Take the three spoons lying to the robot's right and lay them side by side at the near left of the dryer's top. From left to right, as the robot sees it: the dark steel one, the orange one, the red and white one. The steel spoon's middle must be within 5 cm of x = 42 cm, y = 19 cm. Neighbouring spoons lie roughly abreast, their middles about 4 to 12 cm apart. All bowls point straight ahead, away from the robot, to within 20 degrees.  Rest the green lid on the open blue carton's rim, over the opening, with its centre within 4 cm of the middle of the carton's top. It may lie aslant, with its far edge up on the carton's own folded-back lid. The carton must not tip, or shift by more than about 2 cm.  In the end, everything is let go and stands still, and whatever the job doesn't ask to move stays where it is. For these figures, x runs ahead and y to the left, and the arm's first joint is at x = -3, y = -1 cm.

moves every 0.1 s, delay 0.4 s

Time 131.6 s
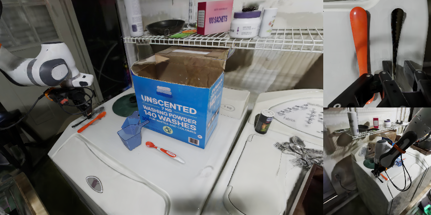C534 R404615413501600509421495561034e384477318

hold
hold
hold
hold
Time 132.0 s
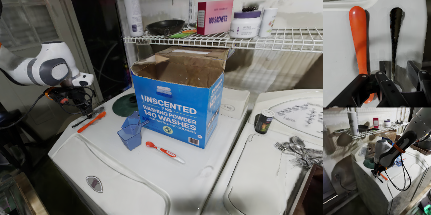C534 R404615413500600509421494562034e384477318

hold
hold
R501495500
R501488499
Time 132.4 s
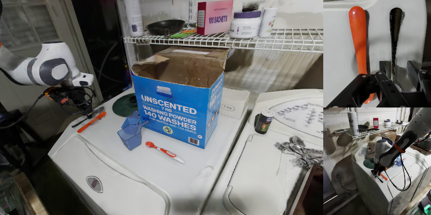C534 R404615413500600509421494561034e384477318

R503466497
R505445494
R515428484501496499500
R524420475502493498500
R541435460504485498500
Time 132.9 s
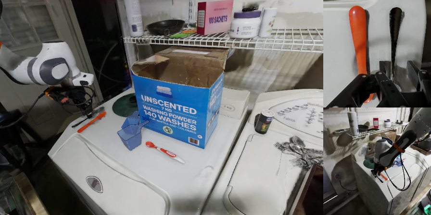C534 R404614414499600508421494561034e383477316

R553453449504479498500
R560475440505474498500
R562490436505471499500
R561498436505470499500
